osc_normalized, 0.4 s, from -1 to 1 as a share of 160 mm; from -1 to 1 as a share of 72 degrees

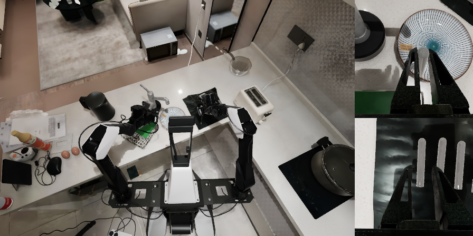R 474 -156 68, 53 23 -82, 40 -92 0, 20. L 401 138 156, 66 -52 -55, -52 -84 16, 10. Camera -96 26 1042, 46 -1 -89, -2 -100 0

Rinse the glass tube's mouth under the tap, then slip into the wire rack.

[0.000, 0.000, 0.000, 0.000, 0.000, 0.000, 0.56, -0.267, 0.227, 0.040, -0.002, -0.053, -0.113, 1.00]
